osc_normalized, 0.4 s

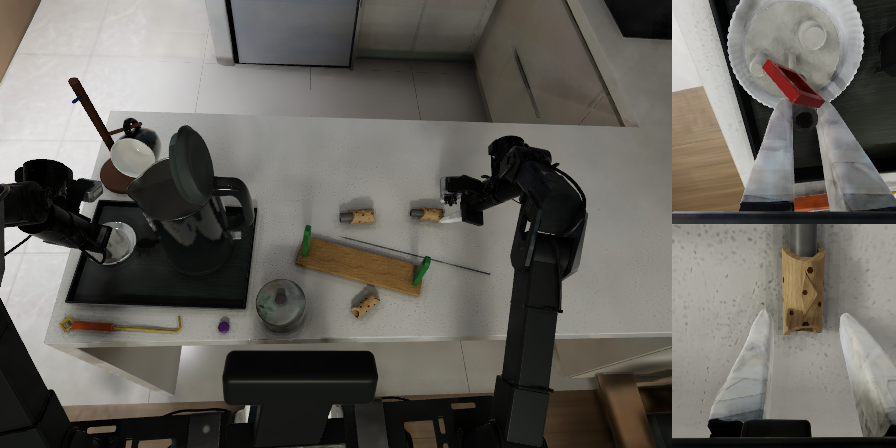R 495 -341 46, 18 42 -89, 98 -6 17, 40. L 380 398 76, 24 -4 -97, -18 -98 -1, 15. Camera -5 -3 871, 48 -9 -87, -2 -100 9

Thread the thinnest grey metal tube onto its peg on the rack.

[0.013, 0.044, -0.073, 0.000, 0.000, 0.000, 0.15, 0.000, 0.000, 0.000, 0.000, 0.000, 0.000, 0.80]
